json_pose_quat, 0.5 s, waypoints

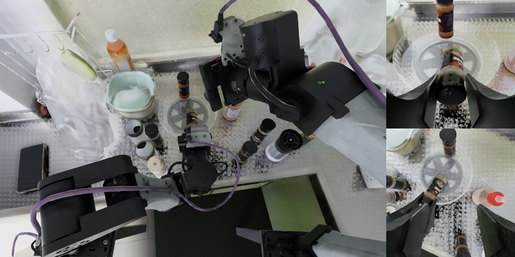R 352 -68 232, 65 43 -62, 54 -84 -2, 68. L 316 -4 66, 99 14 -3, 14 -99 1, 38. Camera 65 -13 618, 42 1 -91, 3 -100 0
{"right": {"position": [0.352, -0.068, 0.232], "rotation": [0.130, -0.865, -0.252, -0.413], "gripper": 0.068}, "left": {"position": [0.316, -0.004, 0.066], "rotation": [0.045, -0.715, -0.052, -0.696], "gripper": 0.038}}

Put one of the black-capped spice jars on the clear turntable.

{"right": {"position": [0.293, -0.126, 0.228], "rotation": [0.092, -0.896, -0.197, -0.386], "gripper": 0.069}, "left": {"position": [0.317, -0.007, 0.064], "rotation": [0.034, -0.717, -0.037, -0.695], "gripper": 0.023}}
